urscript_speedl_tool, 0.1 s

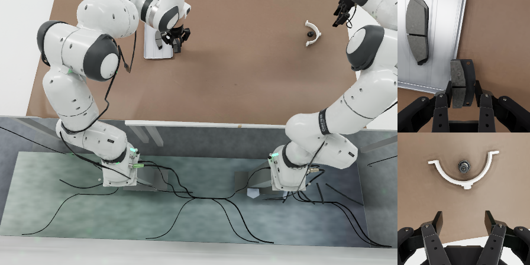R 660 939 844, 0 100 0, 24 0 97, 65. L -104 1019 761, -3 100 2, 97 3 23, 39. Camera 1069, 1 96 29, 100 -1 0

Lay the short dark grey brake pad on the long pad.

speedl(in_tool([0.000, 0.000, 0.000, 0.00, 0.00, 0.00]), a=5) # right
rq_move(64) # right
speedl(in_tool([0.070, -0.061, 0.000, 0.00, 0.00, 0.00]), a=5) # left
rq_move(255) # left
